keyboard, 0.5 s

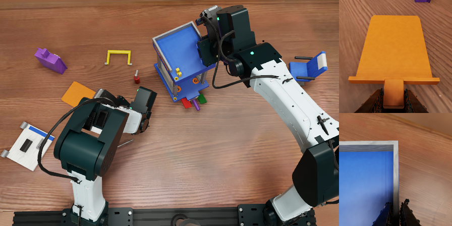R 98 684 442, -32 70 64, 89 0 45, 5. L -223 887 324, -75 49 43, 50 0 87, 18. Camera 899, 0 95 33, 100 0 0

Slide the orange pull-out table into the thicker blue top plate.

R> x4 L> d1 r43 k2 e1 l1 x14
